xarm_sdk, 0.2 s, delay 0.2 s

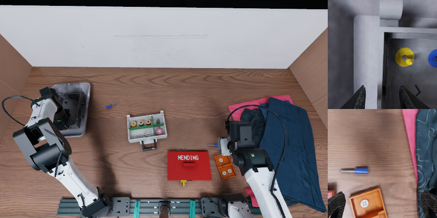R 249 -275 158, 47 -21 -86, 1 -97 25, 72. L 359 509 43, -4 25 -97, 99 12 -1, 32. Camera 41 18 876, 45 -1 -89, 0 -100 1
right.set_servo_cartesian([249.1, -275.3, 158.4, 163.9, -27.0, 8.0])
right.set_gripper_position(675)
left.set_servo_cartesian([358.7, 509.0, 42.9, -179.4, -14.7, 97.0])
left.set_gripper_position(298)

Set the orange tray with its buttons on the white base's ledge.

right.set_servo_cartesian([196.5, -279.3, 125.2, 169.8, -22.4, 11.8])
right.set_gripper_position(542)
left.set_servo_cartesian([362.2, 507.2, 66.1, -182.0, -15.3, 97.1])
left.set_gripper_position(302)
